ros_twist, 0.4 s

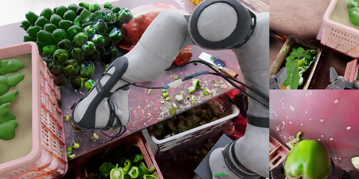R 569 -56 394, 37 47 -80, -89 -6 -45, 78. L 347 447 754, 48 1 -88, -1 -100 -2, 89. Camera 155 -11 1138, 41 -40 -82, -69 -73 1

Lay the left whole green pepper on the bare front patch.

right_twist: {linear: {x: 0.001, y: -0.001, z: -0.002}, angular: {x: 0.00, y: 0.00, z: 0.00}}
right_gripper: {position: 0.044}
left_twist: {linear: {x: 0.000, y: 0.000, z: 0.000}, angular: {x: 0.00, y: 0.00, z: 0.00}}
left_gripper: {position: 0.089}
